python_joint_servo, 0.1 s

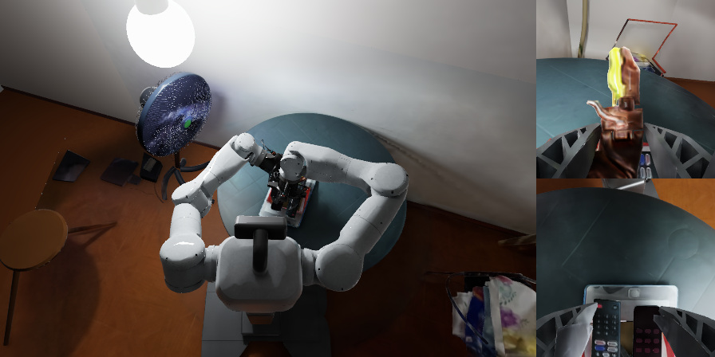R joints 12 -51 -22 -108 19 -13 75, 313 -84 183, -26 8 -96, 30 95 0, 54. L joints 31 -78 -25 -50 -33 5 -76, 428 -125 171, -34 -85 -41, -94 31 12, 37. Camera -191 -12 1305, 48 0 -88, 3 -100 2
right.servo_j([0.214, -0.890, -0.380, -1.877, 0.336, -0.219, 1.308])
right.gripper.move(0.054)
left.servo_j([0.535, -1.355, -0.433, -0.872, -0.575, 0.091, -1.335])
left.gripper.move(0.037)

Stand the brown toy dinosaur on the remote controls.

left.servo_j([0.700, -1.382, -0.639, -0.824, -0.659, 0.229, -1.309])
left.gripper.move(0.000)
